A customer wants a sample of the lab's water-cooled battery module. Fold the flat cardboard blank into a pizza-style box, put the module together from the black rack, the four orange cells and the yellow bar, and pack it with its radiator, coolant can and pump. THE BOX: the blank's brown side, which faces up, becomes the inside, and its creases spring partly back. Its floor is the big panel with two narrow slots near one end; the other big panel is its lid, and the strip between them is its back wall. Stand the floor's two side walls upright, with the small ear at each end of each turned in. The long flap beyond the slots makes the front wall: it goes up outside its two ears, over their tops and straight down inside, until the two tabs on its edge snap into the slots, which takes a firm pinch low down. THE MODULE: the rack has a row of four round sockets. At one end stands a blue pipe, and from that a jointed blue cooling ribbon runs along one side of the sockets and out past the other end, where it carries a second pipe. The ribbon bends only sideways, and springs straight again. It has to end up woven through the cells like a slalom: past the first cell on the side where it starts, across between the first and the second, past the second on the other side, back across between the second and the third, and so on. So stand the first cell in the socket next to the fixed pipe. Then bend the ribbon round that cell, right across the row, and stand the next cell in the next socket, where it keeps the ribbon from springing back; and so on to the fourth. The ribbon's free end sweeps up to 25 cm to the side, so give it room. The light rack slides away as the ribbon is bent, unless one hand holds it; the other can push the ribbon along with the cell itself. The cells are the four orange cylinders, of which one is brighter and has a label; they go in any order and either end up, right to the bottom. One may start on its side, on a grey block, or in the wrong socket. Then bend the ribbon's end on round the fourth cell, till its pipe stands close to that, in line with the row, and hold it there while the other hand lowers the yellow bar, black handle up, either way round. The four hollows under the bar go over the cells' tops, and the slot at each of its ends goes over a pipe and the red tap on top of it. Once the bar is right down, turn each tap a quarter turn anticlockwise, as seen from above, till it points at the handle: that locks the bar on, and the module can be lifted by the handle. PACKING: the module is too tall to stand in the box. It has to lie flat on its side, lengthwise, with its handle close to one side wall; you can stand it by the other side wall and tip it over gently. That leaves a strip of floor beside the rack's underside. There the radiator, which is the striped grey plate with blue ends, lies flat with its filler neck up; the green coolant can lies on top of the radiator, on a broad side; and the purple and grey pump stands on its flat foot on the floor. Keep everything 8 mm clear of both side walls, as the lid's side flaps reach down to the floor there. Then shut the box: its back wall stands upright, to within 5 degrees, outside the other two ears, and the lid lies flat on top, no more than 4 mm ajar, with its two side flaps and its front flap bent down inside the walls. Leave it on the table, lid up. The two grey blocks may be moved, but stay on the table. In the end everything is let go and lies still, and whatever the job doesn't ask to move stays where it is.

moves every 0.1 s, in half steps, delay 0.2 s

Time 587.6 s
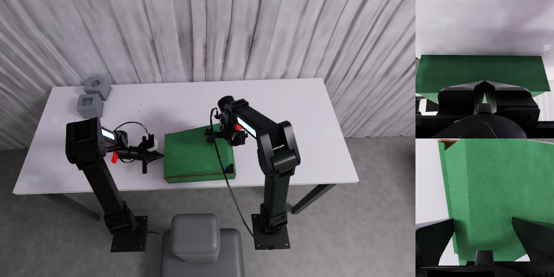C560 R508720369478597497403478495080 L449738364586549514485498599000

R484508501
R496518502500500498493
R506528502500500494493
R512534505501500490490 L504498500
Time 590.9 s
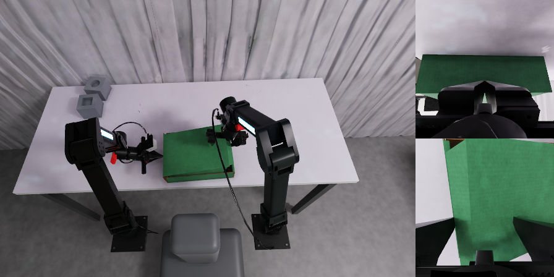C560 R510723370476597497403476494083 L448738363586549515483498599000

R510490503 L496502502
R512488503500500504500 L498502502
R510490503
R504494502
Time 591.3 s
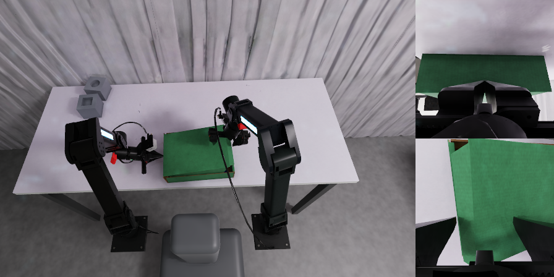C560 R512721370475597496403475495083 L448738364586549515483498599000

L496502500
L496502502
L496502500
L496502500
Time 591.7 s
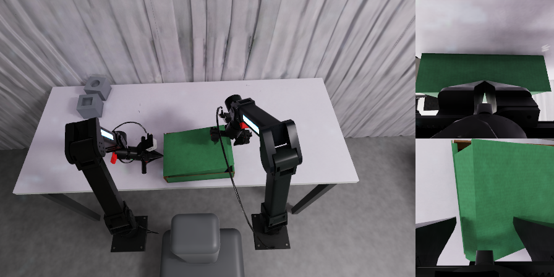C560 R512720371474597496404474495083 L448738364586549516483498599000

L496502500
L498504500
L498504500
L496504500
L496504500
L498504500
hold
L498502500
L496502500
L496504500
L498504500
hold
L498504500
L498504500
L496504500
L496504500
L498504500
L498504500
L498504500
L498504500
R506514500500500506514 L496504500
R514526501499500512500 L496504500
R502528502499500512500 L498504500
R486526503500500508500
R476514499 L498504500
R480504497 L498504500
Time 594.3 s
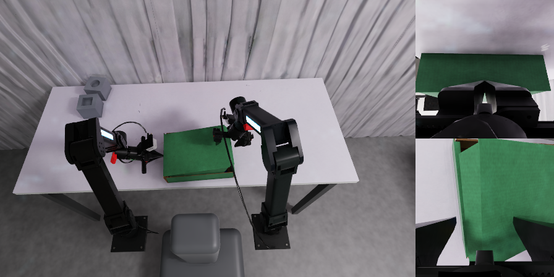C560 R513724371468595496405468494083 L448738364586549516483498599000

R482498499 L496504500
R480494499 L498504500
R478494499500500502500
R474494496
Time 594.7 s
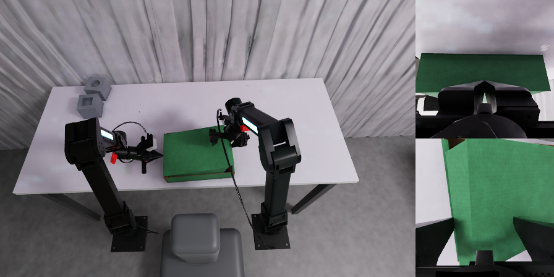C560 R509724370469595496405468494084 L448738364586549516483498599000

R472492496500500506500
R470492496500500508500
R470490496498500508500
R468488498498500508500
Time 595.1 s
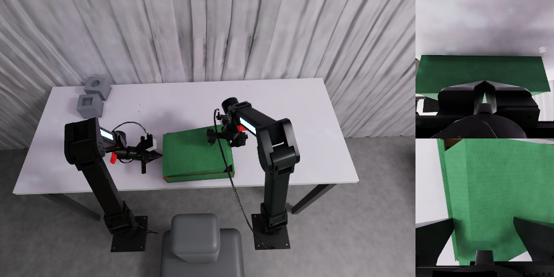C560 R508723370470595496405470494084 L447738364585550516483498598000

R472492498500498508500
R482498497498500506500
R492500500
R494502500
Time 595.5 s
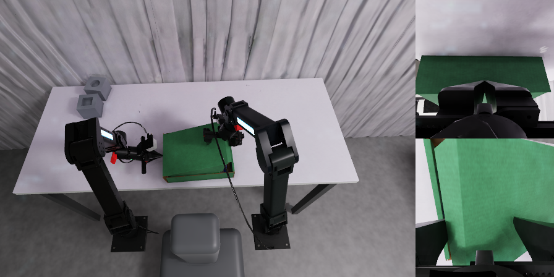C560 R504722370468595496406468493084 L448738364585550516483498599000

R494502498
R496504498
R496504498
R496504500
R496504500
R496504498
R496504498
R496504500
R496504500
R496504498
R496504498
R496504498
R496504500
R496504500
R496502500
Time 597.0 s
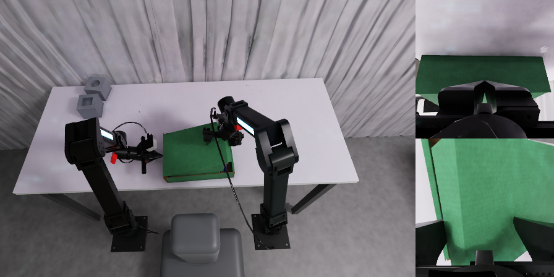C560 R504721370468595496406467494084 L448738364586549516483498599000

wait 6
R500504500500500498500 L498502500
R502504500502500492500 L498502500
R504506500503500488500 L498500500
R506506500503500484500 L498500500
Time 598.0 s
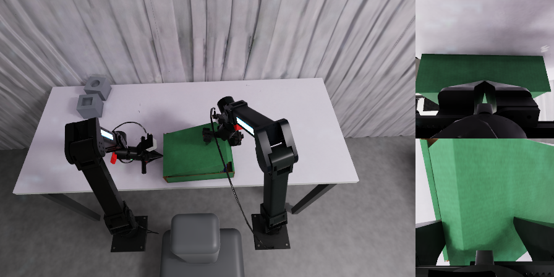C560 R503721370467594495406467494084 L448738364586549516483498599000

R510508501503500482500
R512512501503500482500 L502500500
R514516503501500480500 L502498500
R514518503501500478500 L504496500
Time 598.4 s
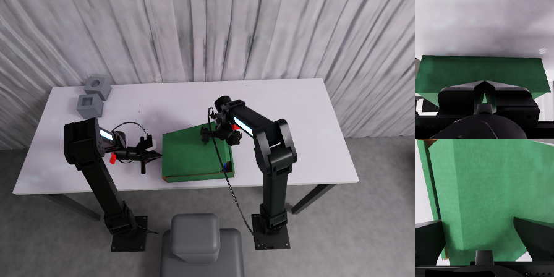C560 R502720370470595496405469494084 L447738364585550516482498598000

R518518501503502478500 L506496500
R522520501503502478500 L510494501502502494500
R524520501503502478500 L512492501502502492500
R524520501503502478500 L512490499502502492500
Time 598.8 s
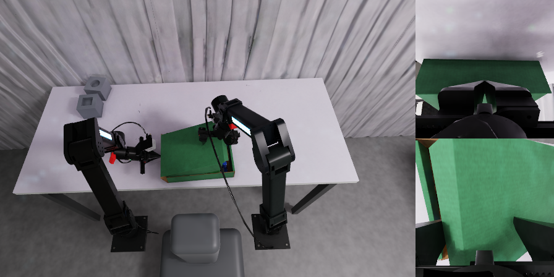C560 R500720370471596495405471494084 L446739364584552516482498598000

R526520502503502480500 L512490499502502492500
R526522502503502480500 L512490499500502492500
R526522502503502480500 L512488499500502492500
R526522502503502480500 L512488499500502492500
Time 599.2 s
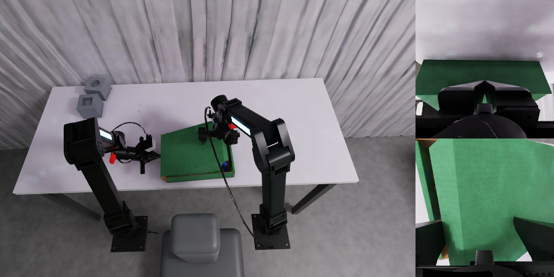C560 R500720370471596495405471494084 L446739364584552516483498598000

R526522502503502480500 L512488499500502494500
R526522502503502480500 L512488499500502494500
R526514502503502486500 L510490499500500492500
R528506502502500492500 L508490498500500494500
R530498504502500496500 L508490498500500494500
R532486504502500500500 L506492498500500494500
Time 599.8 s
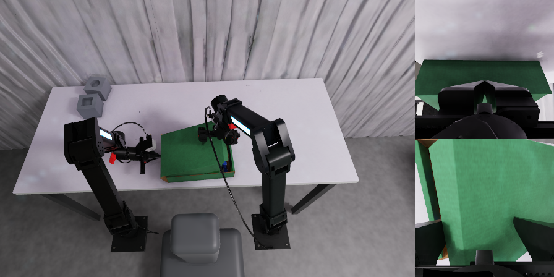C560 R500720370471596495405471494084 L446739364584552516483498598000

R544468503 L502494500
R554456501500500496500
R566458502500500494500
R574466503500498492500 L500500500
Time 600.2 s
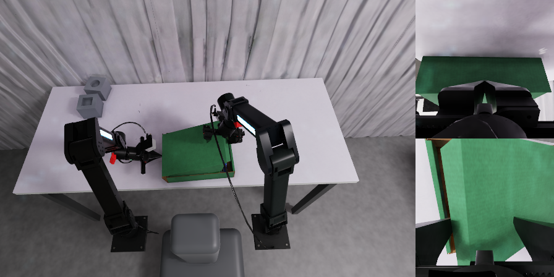C560 R506717371470595496405470494084 L447738364586549516483498598000

R582488503501498490500
R584504501501498490500
R584514501500498492500 L500500500
R578518501500496492500
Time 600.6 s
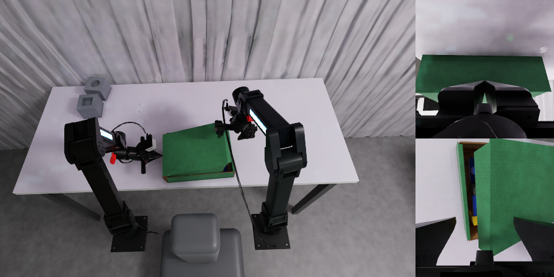C560 R518712372471596497404471495084 L447738364586549516483498598000

R568520502500496492500
R556522499500496492500
R546518499500498494500
R532520500
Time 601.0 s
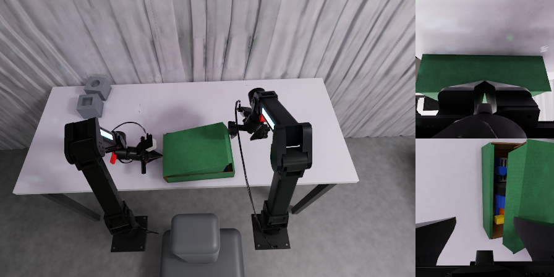C560 R530715373474596497404473494084 L448738364586549516483498598000

R522524499
R518524497
R518518499
R516516499
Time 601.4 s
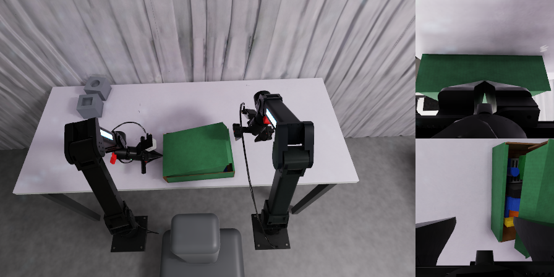C560 R534719373474597497404474494084 L448738364586549516483498598000

R516518497
R516518497
R516516497
R512510497
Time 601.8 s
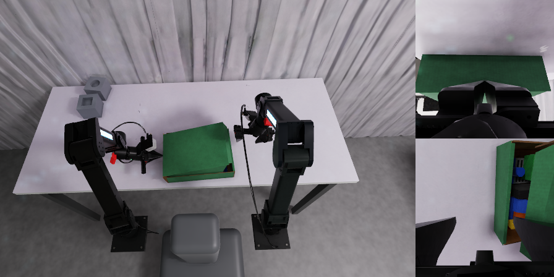C560 R536722373474597497404474494084 L447738364586549516483498598000

R510504497
R510502497
R510502497
R510502497
